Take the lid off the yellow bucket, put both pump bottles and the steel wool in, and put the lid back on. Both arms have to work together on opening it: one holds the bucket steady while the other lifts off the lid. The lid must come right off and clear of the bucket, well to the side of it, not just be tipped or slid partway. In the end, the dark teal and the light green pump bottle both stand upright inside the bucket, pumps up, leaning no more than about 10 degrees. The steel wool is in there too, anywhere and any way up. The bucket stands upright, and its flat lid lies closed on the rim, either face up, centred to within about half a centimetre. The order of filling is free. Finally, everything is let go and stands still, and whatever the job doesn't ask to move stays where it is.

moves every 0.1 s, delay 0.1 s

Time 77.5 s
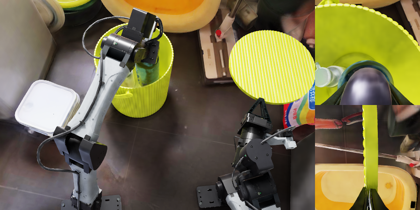C565 R575680335536498593502600501004 L495690383515579559598498478037

L501532519499495500490
L500530518500496500490
L499526517501496500490
L499524515501496499490
L499521513501496499490
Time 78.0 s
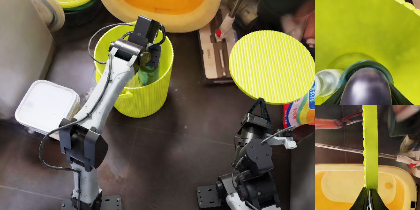C565 R575680335536498593502600501004 L496702387512581558598499481037

L499518512501497499490
L498513511
L498512509
L497512509
L497515508499497500490
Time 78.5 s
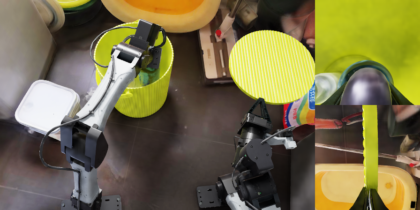C565 R575680335536498593502600501004 L496707389512580559598499482037

L497516507499497501490
L497517507499497501490
L497516506
L498513506
L498510505
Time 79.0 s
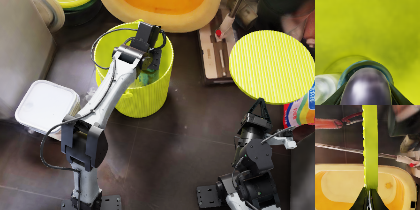C565 R575680335536498593502600501004 L495710390511580559598500483037

L498508505
L498508505
L498508504
L498508503
L498505502
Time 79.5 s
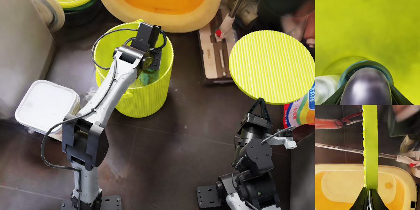C565 R575680335536498593502600501004 L496711391510580559599500483037

L498502501
L498502500
L499502500
L499502500
L499502500
L499502500
L499502500
L499502500
L499502499
L499502499
L499502499
L500502499499500500528
L499502499499500500528
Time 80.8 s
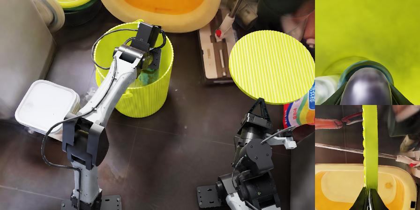C565 R575680335536498593502600501004 L495711391510580559599499485038

L500502499499500500525
L500506494496501501500
L501508492495501501500
L501508492495501501500
L501509492495501501500
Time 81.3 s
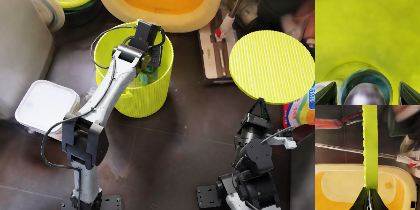C565 R575680335536498593502600501004 L495709393510578562599499486064

L501505491496502501500
L501500492497502501500
L501486489
L501472485
L500455480501502499500
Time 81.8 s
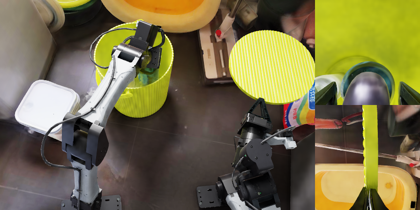C565 R575680335536498593502600501004 L494709391509580559599500486064

L496446475501502498500
L491437472502504498500
L488430470504506498500
L482431474505509498500
L478438478505512499500
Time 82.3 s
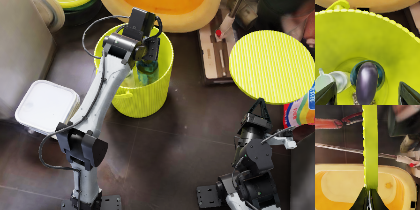C565 R575680335536498593502600501004 L493689386512577562599498483064

L475453485504512500500
L477466488503511501500
L490486489500510501500
L499498491498508501500
L503505494497506501500
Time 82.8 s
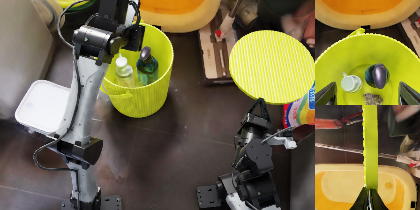C565 R575680335536498593502600501004 L484670383519572567597499474064

L503503496498504501500
L502501498
L502501499
L502502500
L501502500
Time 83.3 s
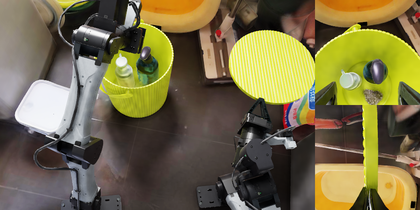C565 R575680335536498593502600501004 L485671382521573565596499471064

L500502501
L500502501
L500502501
hold
hold
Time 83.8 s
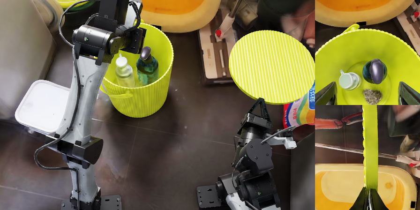C565 R575680335536498593502600501004 L485671382521573565595499470064

hold
R494500505500496500496
R487500509500492500496
R476500516500487500496
R466500522500482501496
R459500525500478501496
R455499526500476502496
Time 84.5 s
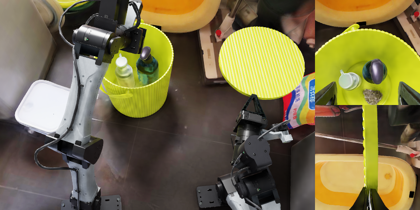C565 R569680338525499597502600500004 L485671382521573565595499470064

R464498520501481502496
R461497519502480502496
R459495519503479502496
R464495516503482502496
R461496516502481502496
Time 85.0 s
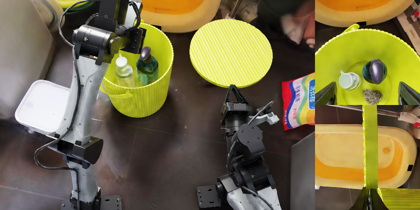C565 R555681346501502600502600498004 L485671382521573565595499470064

R458495516503480503496
R464494514503482503496
R462493514504481503496
R459491514504480503496
R464489511505482504496
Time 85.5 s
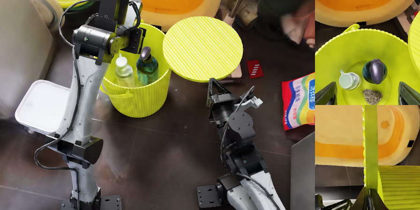C565 R542683353479505598503600496004 L485671382521573565595499470064

R460489511505481504496
R458485510506480504496
R462483508507482504496
R459483507507482504496
R457481505507482505496
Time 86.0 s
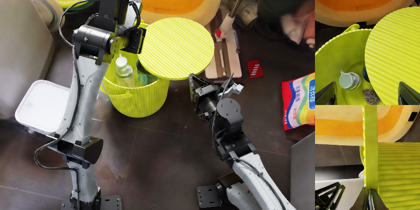C565 R527688359458509591504600492004 L485671382521573565595499470064

R456480503507482505496
R461483500507486505496
R468484497507490505496
R474485496506493504496
R480486498506495504496
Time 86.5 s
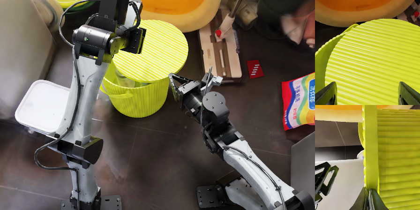C565 R512690359442507581504600494004 L485671382521573565595499470064

R488487500505497504496
R491487500505499504496
R491487499505500504496
R490489499505500504496
R492491500504501503496
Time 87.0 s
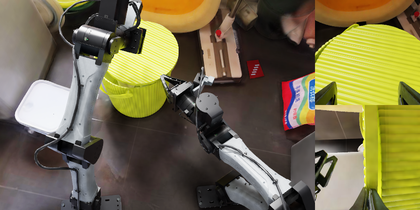C565 R507690358438506578503600495004 L485671382521573565595499470064

R494492501503502503496
R494494500503502503496
R496493501503502503496
R499493501503502503496
R501493502503502503496
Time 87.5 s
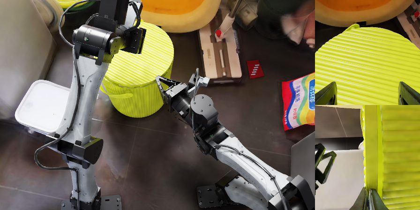C565 R503690357438505578503600496004 L485671382521573565595499470064

R501493501503501503496
R500494501502501502496
R500495501
R500496500
R500497500
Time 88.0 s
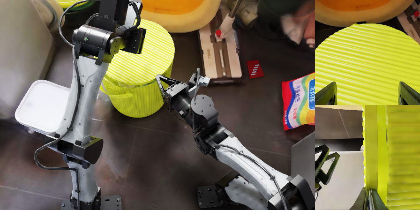C565 R504689358439503579502600498004 L485671382521573565595499470064

hold
hold
hold
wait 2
R498500499 L499511500
R496499498 L498520500
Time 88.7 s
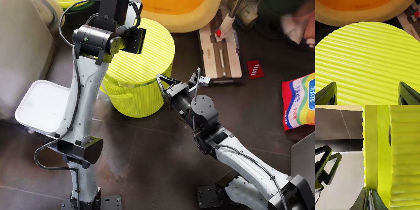C565 R504688358439501579501600499004 L485672382521574564595499470064

R496499498 L498516499
R497501499 L499496501508500497500
R498503501 L501483502512500496500
R499504501 L501482501512500496500
R499504500 L501484501510500496500
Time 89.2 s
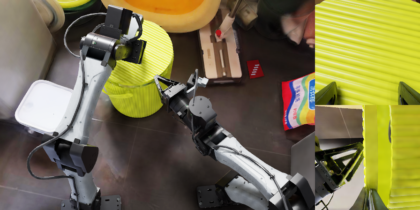C565 R502688357439502579501600499004 L484686381519579558596499470064

R500503500 L501484502509500497500
R499504500 L501485502508500497500
R499505500 L501487500507500497500
R499504499 L500488499507500497500
R499503499 L500489498507500498500
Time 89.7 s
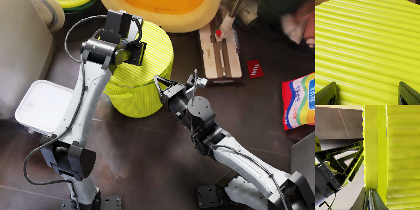C565 R502689357439502580501600498004 L484689382519577561596499470064

L500487499506500498500
L500484499506500498500
R500498499 L500483499506500498500
L500484498505501498500
L500484497505501498500
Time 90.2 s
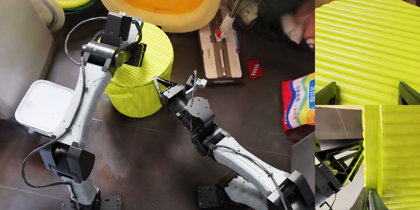C565 R502690357440503580501600498004 L484690382520576562596499470064

L500484497505500498500
L500485497505500498500
L500489499503500499500
R500503500 L501494500
R500504500 L501499501
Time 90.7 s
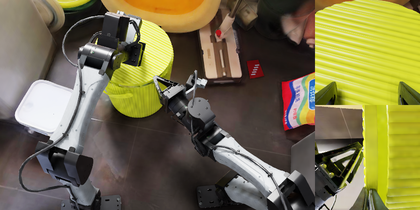C565 R502689357439500580500600500004 L484686381521573565596499470064

R500504500 L501499501
R500504500
R500503500
R500503500
R500503500
R500502500 L501503501
R500502500 L501504500
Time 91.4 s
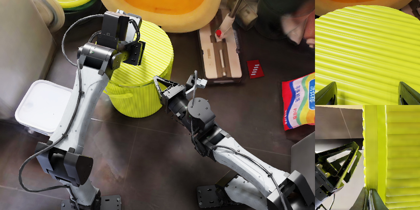C565 R502689357439501580500600499004 L484685382521573566595499470064

L501504500
L501504500
L501504500
L501504500
L500503500
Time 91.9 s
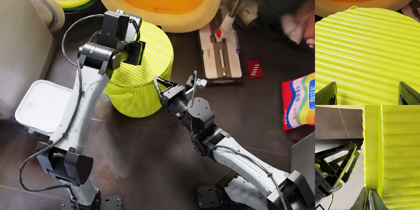C565 R502690357439502580501600498004 L484685382521573565595499470064

hold
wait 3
R500501500 L500504500
R500503500 L500508500
R500506500 L500512500
R500507500 L500514500
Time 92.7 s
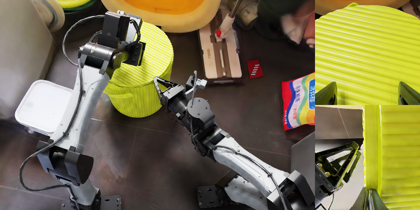C565 R502691357439502580501600498004 L484687382521574564596499470064

R500505500 L500511500
R499505500 L500505501504500499500
R499505500 L500503499504500499500
R499505501 L499506498
R499505501 L499509498
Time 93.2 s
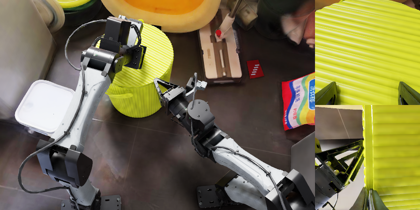C565 R502692357440501580501600499004 L484691382521573565595499470064

R499505500 L498512497
R499505500 L499513497
R500505500 L498513496
R499504500 L498513495
R499504500 L497513494497500501500
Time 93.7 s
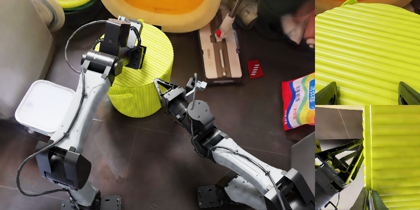C565 R502693357440501580500600499004 L485691383522571567595499470064

R499504500 L497513494496500501500
R500504500 L497513493496500501500
R499503500 L498513493496500501500
R500503500 L498513493496500501500
R500503500 L498512494495500502500
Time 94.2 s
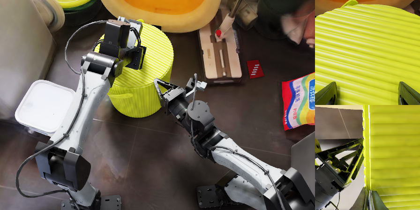C565 R502693357440501580500600499004 L484692383522570568596499470064

L498510494496500501500
L499507495496500501500
L499508495496500501500
L499507495496500501500
L499506496497500501500
L499506496497500501500
L499506496497500501500
L498506497497500501500
L498506497497500501500
L499505497497500501500
L499506497
L499505497
L499505497
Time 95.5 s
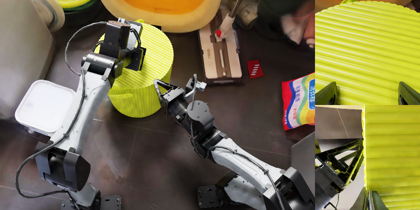C565 R502694357439501580501600499004 L484693383522571568595499470064

L500505497
L500505498
L499505498
L499505498
L499505498
L500505498
L499505498
L499505498
R502498498501500500514 L499505499
R503498495501500500507 L500505498
R508497489 L500503499
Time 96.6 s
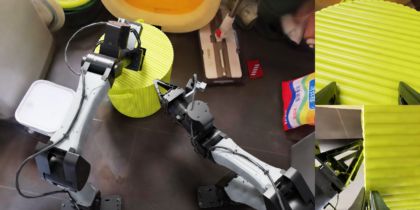C565 R502694357439501580501600499010 L484693383521571567595500470064

R512501484 L499501499
R513493482 L499485499
R511488484 L500470501
R506485490497499497500 L502456504
R503478494496499496500 L503442509507500497500
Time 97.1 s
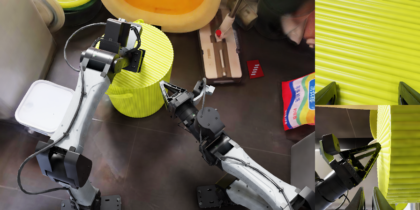C565 R507687351439497580498600502011 L483693379519579559595500470064

R500483497497500496500 L504443514512500495500
R500496499497500497500 L505449516516500494500
R498512501496500496500 L506461517516499495500
R497515501496500496500 L506464522517499495500
R498511501497500497500 L507461526519499494500
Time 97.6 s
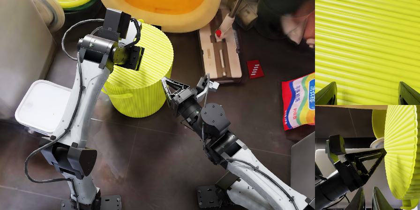C565 R508679350439498579498600501011 L482688375517584551595499470064

R498509501498500497500 L508459528521499493500
R499507502 L509461527520500493500
R499505501 L508466525519500494500
R500502501 L507468523517500494500
L507473520515500495500
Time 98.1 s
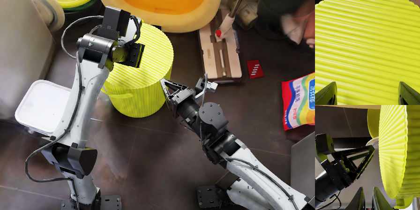C565 R507682350439501579501600499011 L483685377519581555595499470064

L505476516513500496500
L504481512510500497500
L503484509508500497500
L502488506506500498500
L501492503504500499500
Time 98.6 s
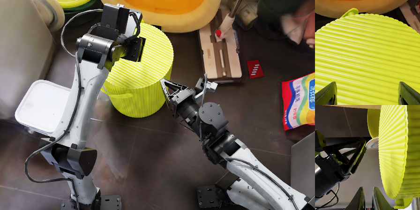C565 R507682350439501579501600499011 L484680381521575563595499470064

L500497501
hold
L500504500
L500505500
L499505500
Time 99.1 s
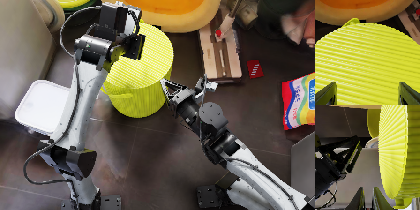C565 R507682350439501579501600499011 L484678382522572566595499470064

L499505500
L500505500
L500505500
L499504500
L499504500
L499504499
L500504499
L500504499
L500504499
L499504500
L500504500
L500503500
L500503500
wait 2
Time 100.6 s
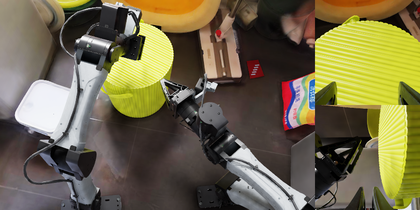C565 R507682350439502579501600499011 L484678382521573565595499470064

done
